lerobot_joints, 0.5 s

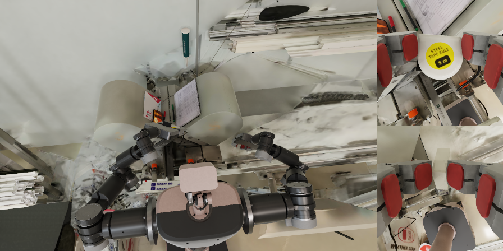R joints -59 67 -143 126 25 -106 -92, 476 -321 134, 39 10 -92, -37 -89 -25, 16. L joints -144 -107 147 -103 -17 108 -46, 539 63 319, 56 -32 -76, -50 -87 0, 57. Camera -197 33 1428, 56 -3 -83, -10 -99 -3
{"right_j1.pos": -58.8, "right_j2.pos": 66.8, "right_j3.pos": -142.9, "right_j4.pos": 126.5, "right_j5.pos": 25.1, "right_j6.pos": -106.0, "right_j7.pos": -92.3, "right_grip.pos": 15, "left_j1.pos": -143.6, "left_j2.pos": -106.6, "left_j3.pos": 147.5, "left_j4.pos": -103.0, "left_j5.pos": -16.6, "left_j6.pos": 108.4, "left_j7.pos": -45.7, "left_grip.pos": 54}

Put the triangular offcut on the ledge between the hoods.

{"right_j1.pos": -59.5, "right_j2.pos": 65.0, "right_j3.pos": -143.1, "right_j4.pos": 127.8, "right_j5.pos": 25.3, "right_j6.pos": -104.3, "right_j7.pos": -96.4, "right_grip.pos": 15, "left_j1.pos": -139.3, "left_j2.pos": -106.3, "left_j3.pos": 151.7, "left_j4.pos": -105.3, "left_j5.pos": -14.1, "left_j6.pos": 106.5, "left_j7.pos": -46.1, "left_grip.pos": 53}
